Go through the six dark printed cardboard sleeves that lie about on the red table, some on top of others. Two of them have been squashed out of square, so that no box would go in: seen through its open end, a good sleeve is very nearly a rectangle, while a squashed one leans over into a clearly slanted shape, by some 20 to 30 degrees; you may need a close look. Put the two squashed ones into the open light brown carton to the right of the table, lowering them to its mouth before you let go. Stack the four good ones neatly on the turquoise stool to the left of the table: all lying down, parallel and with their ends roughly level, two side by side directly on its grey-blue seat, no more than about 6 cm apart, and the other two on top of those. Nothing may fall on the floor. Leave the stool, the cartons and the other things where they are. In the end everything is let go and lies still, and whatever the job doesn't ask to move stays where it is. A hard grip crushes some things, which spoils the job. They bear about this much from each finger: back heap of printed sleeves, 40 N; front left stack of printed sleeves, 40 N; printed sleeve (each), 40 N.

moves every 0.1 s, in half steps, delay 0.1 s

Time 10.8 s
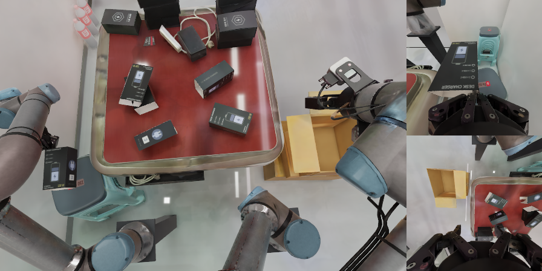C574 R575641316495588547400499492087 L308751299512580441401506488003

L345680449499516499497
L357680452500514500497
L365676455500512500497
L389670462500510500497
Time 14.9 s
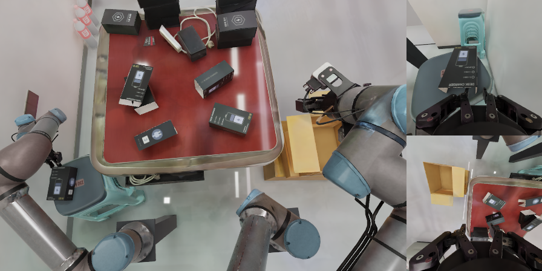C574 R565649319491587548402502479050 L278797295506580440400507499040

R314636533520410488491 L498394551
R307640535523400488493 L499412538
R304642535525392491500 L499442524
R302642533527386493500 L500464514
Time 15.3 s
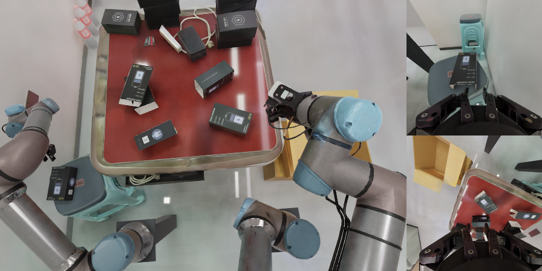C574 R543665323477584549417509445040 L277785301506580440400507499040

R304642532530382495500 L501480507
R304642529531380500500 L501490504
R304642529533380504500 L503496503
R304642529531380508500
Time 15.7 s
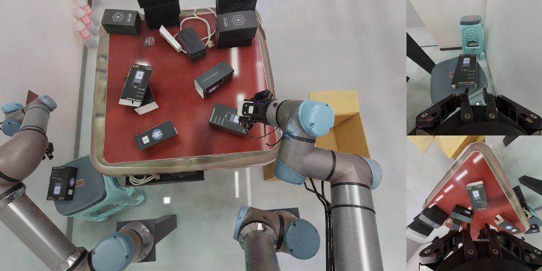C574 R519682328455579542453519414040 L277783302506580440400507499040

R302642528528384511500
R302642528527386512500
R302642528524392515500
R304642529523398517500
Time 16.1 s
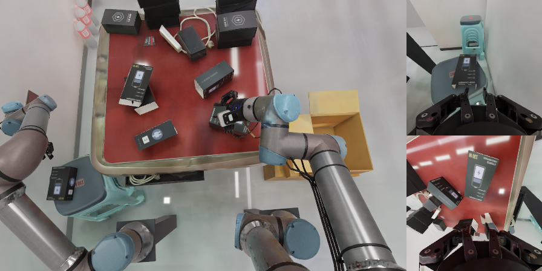C574 R496698332436573524497529404040 L277782302506580440400506499040

R311638530519410518500
R318634529516422515500
R340620526510442513500
R357606523507458510500
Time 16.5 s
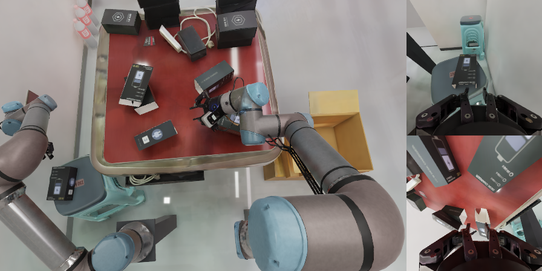C574 R474715335426567503529537412040 L277782302506580440400507499040

R388584517504474507500
R414566514503484503500
R444544509501492501500
R466526506
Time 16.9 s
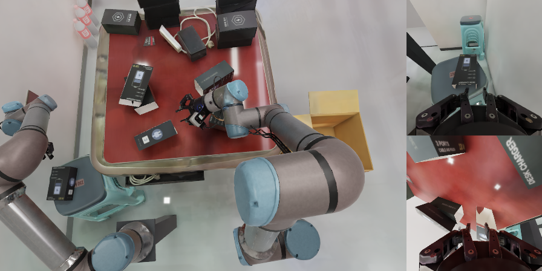C574 R461724337424565496538539416040 L277782302506580440400507499040

R482514504
R490506502
R496504501
hold
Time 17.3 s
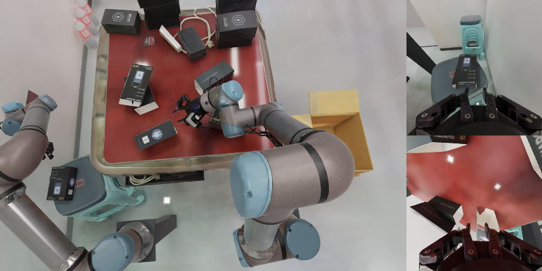C574 R459726338424565496538539416040 L277783302506580440400507499040

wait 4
R489522503500498500500
R477546509497496500500
R459568508496494499500
R443582506496492499500
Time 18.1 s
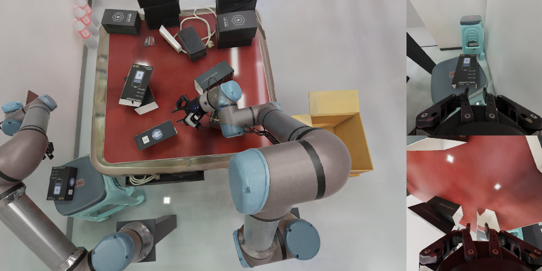C574 R457729339424565495539539416040 L277783302506580440400507499040

R436580502496494499500
R435574498
R442560496
R452546495
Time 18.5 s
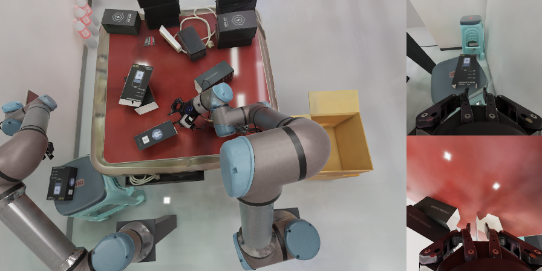C574 R450739339425566492541537417040 L277783302506580440400507499040

R467532496
R480518497
R489510497
R494504500
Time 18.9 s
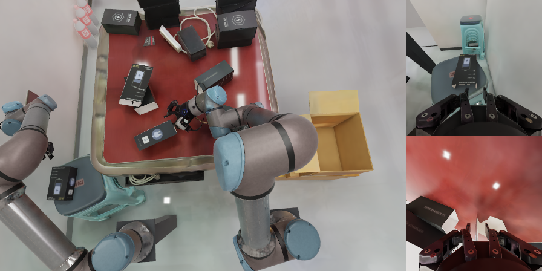C574 R446742338425566492541537417040 L277783302506580440400507499040

hold
hold
hold
R499502499500500500460
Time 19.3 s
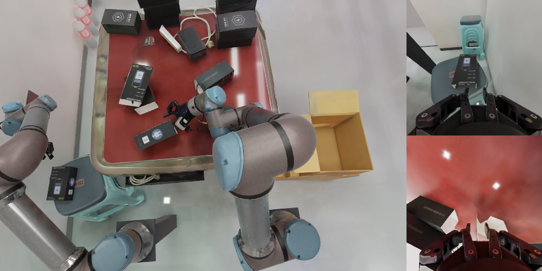C574 R445743338425566492541537417040 L277783302506580440400507499040

R499502499500500500460
R499502499500500500460
hold
R500500500500500500468
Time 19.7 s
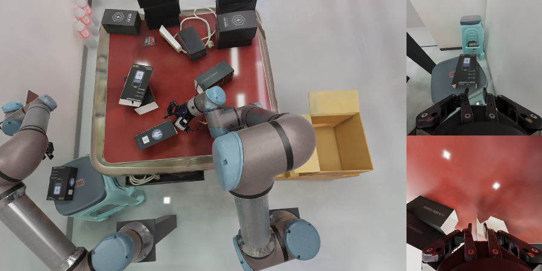C574 R445743338425566492541537417017 L277782302506580440400507499040

R500500500500500500483
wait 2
R500478500
R500454500
R500428500
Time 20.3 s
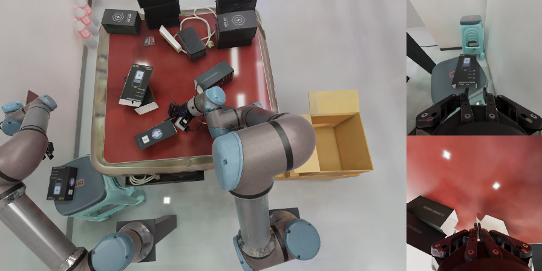C574 R445742338425566492541537417003 L277782302506580440400507499040

R500408500
R501412501
R501422501
R501444501
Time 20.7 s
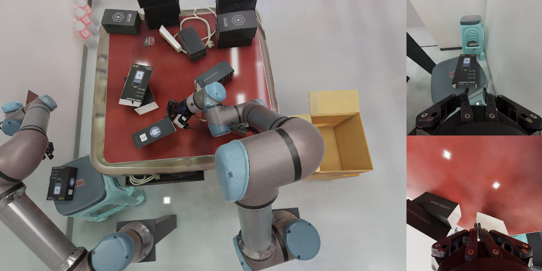C574 R445732338425566491541537417003 L277782302506580440400507499040

R501462501
R501478501
R501486501
R500492503
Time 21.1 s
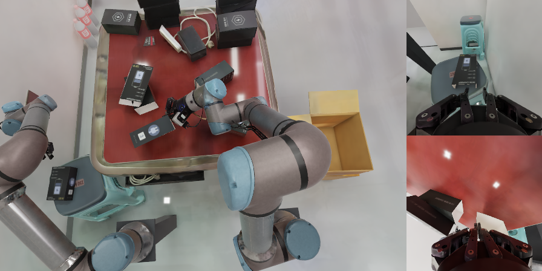C574 R445729338425566491541536417003 L277782302506580440400507499040

R500494503
R500494503
hold
hold
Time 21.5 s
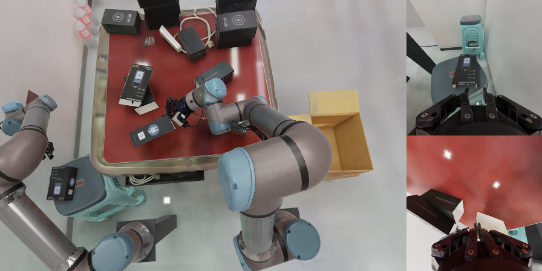C574 R445728338425566492541537417003 L277782302506580440400507499040

hold
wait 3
R524494495
R548486491
R596470482500506497497
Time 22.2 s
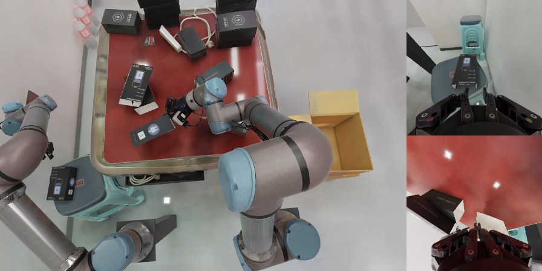C574 R446727339425566492541537417003 L277783302506580440400507499040

R638458473499514496497
R674448468499524493497
R700444464498532490497
R713442459496538487497
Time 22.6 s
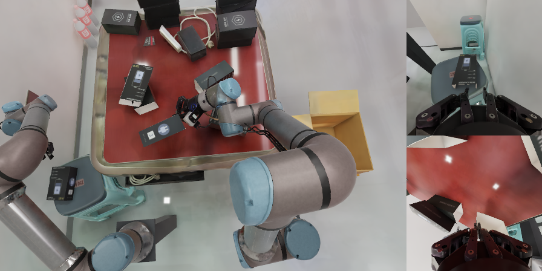C574 R463721336426567497537536414003 L277783302506580440400507499040

R720444458496542487497
R726446455494546486497
R727450454493550485498
R729454452493554485497
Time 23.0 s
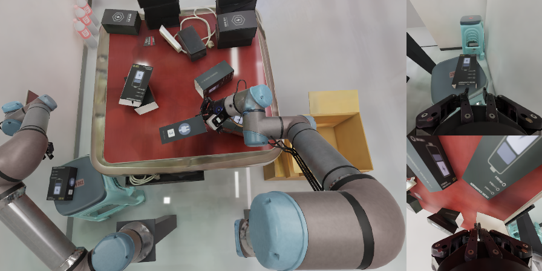C574 R490714332430571508522533408003 L277783302506580440400507499040

R727458451491558483497
R729462449489560483498
R729466447489562483498
R730472445487564485498
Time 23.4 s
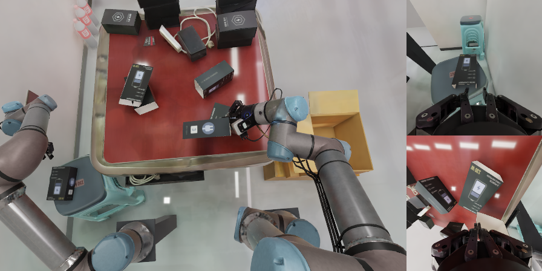C574 R518708327439576522502529404003 L277783302506580440400507499040

R728476444486566483498
R730482442484568485497
R731488441483568486497
R731494441481570487498
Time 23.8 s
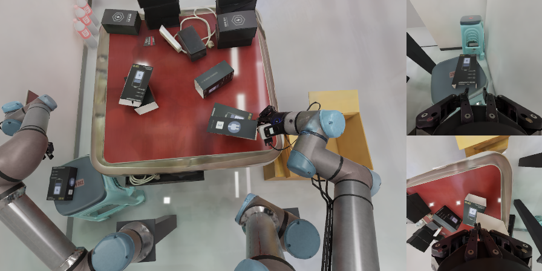C574 R546705321452581533477524406003 L277783302506580440400507499040

R731500438480570489497
R731508441479572490498
R731514441479572490498
R731522444479572493498
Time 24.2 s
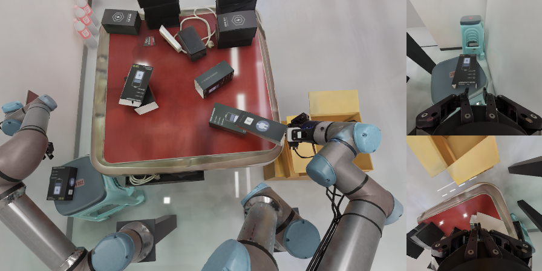C574 R574705314467586538451519415003 L277783302506580440400507499040

R734526447479570493498
R733536451479570496498
R733544454479568496498
R730558456479568499498
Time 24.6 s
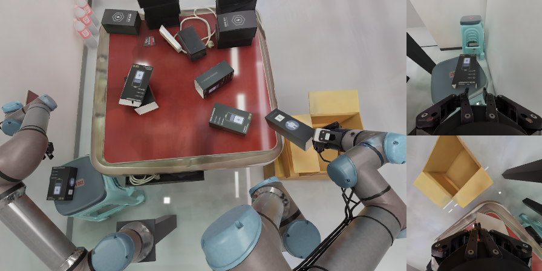C574 R602708308480590538429513431003 L277783302506580440400507499040

R730568459479566499497
R723582464480564500498
R720592466479564502498
R710612471480560503498
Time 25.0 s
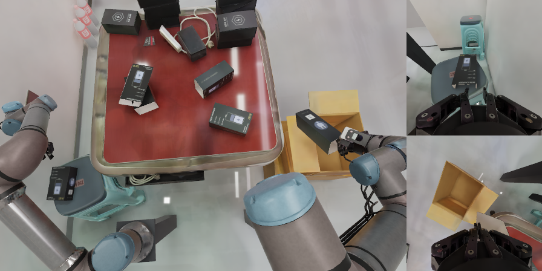C574 R629717304490594534413509452003 L277783302506580440400507499040

R701628472482558504498
R682652477484554504498
R664672478484552504498
R634688483486548506498
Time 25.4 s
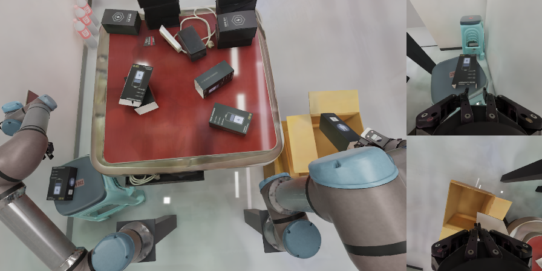C574 R653732301496596529404504473003 L277783302506580440400507499040

R612698486487544504497
R582692488489538506498
R559682491490532504498
R538660493494522503498
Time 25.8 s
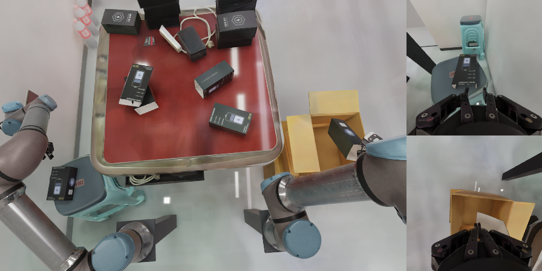C574 R666755299499597524400501490003 L277783302506580440400507499040

R524640495496514501498
R511612497499508501498
R506588497
R501558499
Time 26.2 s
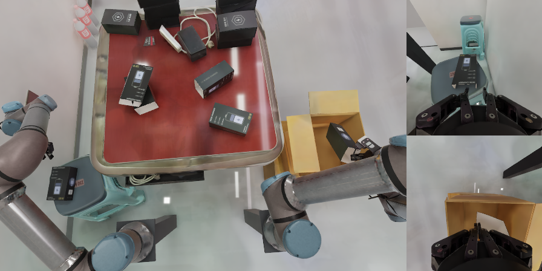C574 R669770299500597523400500496003 L277783302506580440400507499040

R501536499
R500520500
R500512500
R500506500
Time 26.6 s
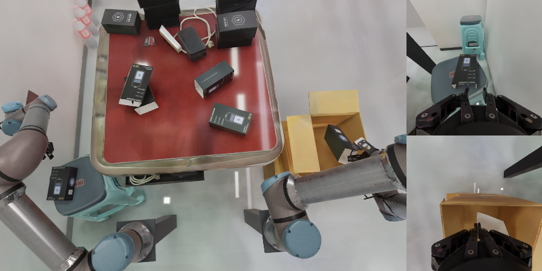C574 R669774299500597523400500497003 L277783302506580440400507499040

R500504500
hold
R499500499500500500538
R499498499500500500538
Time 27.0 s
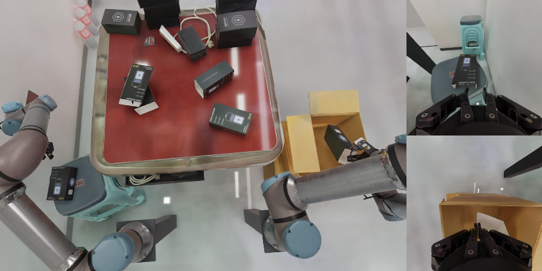C574 R669775299499597523400500497003 L277783302506580440400507499040

R499498499500500500538
R499498499500500500538
R497498500500500500530
R499498501500500500515
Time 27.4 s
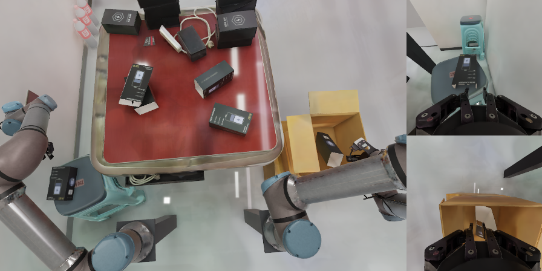C574 R669775299499597523400500497039 L277783302506580440400507499040

hold
hold
hold
hold
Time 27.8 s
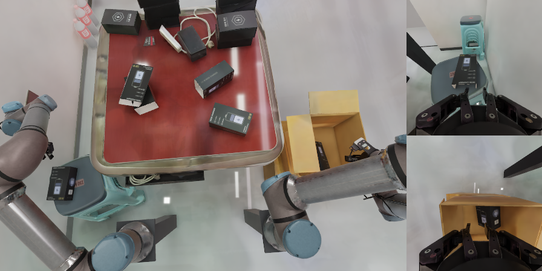C574 R669775299499597523400500497040 L277783302506580440400507499040

hold
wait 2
R501480499 L520484503
R501458499 L541468504
R501414499 L584438509504508501500
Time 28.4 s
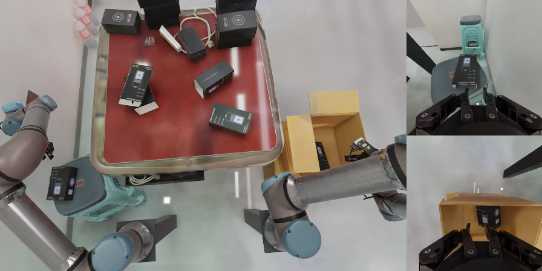C574 R669774299499597523400500497040 L278782302506579439400507499040

R501378499 L619410516510514501500
R499356499 L652392517518524501500
R499346499 L674380519525532500500
R499354499 L688376519533540498500
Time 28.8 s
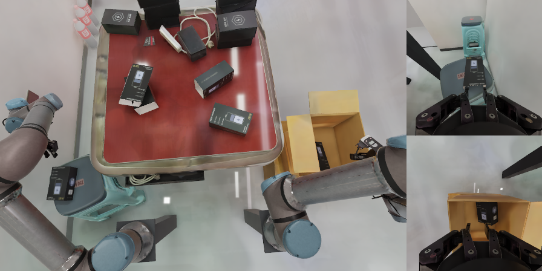C574 R669759299499597523400500497040 L293772304502582443400506506040

R500368500 L697376519537546497500
R500394500 L704380520540552494500
R501418499 L708384519542556491500
R501446499 L712390520545562488500
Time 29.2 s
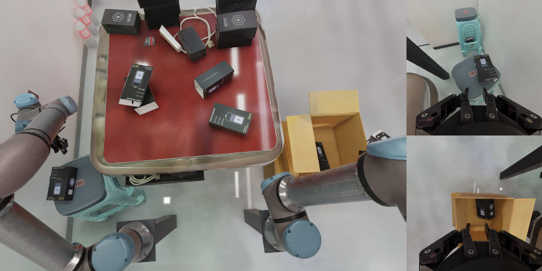C574 R669744299499597523400500497040 L316757306493590456404505526040

R501466499 L715394520547564487500
R501482499 L718398520548568483500
R501490499 L719402522548570477500
R501496499 L722408522548572471500
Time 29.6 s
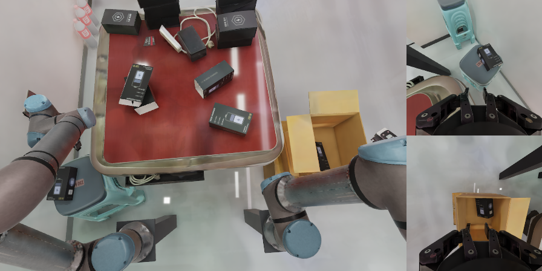C574 R669741299499597523400500497040 L342745309490597477414503552040

L725412522546574467500
L728416522545576463500
L731420522543576461500
L734426521539576457500
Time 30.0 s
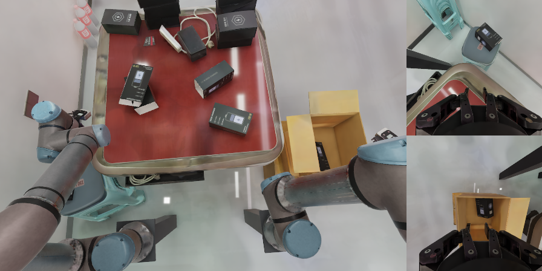C574 R669740299499597523400500497040 L369734312500600497435502576040

L735430520536576454500
L736434521532576453500
L738438523529574450500
L739446524523574450500
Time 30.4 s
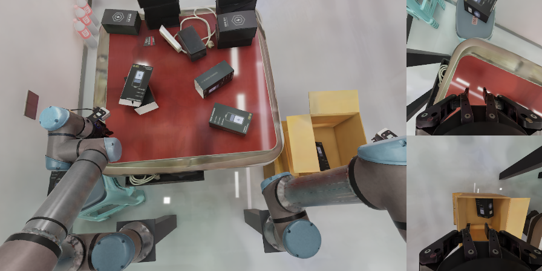C574 R669740299499597523400500497040 L397726315520598509462500592040

L739452527519572449500
L739462530514570449500
L741470534511568449500
L741480540507564450500
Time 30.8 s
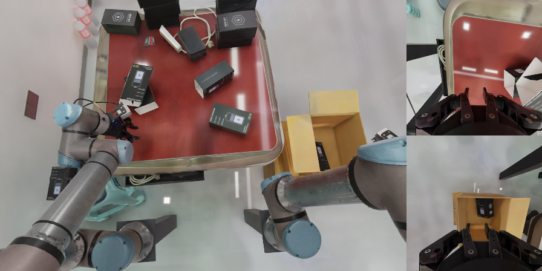C574 R669740299500597523400500497040 L426721319543590506490498599040

L740490544504562453500
L738504548501556456500
L735518551498554459500
L723532556497546463500
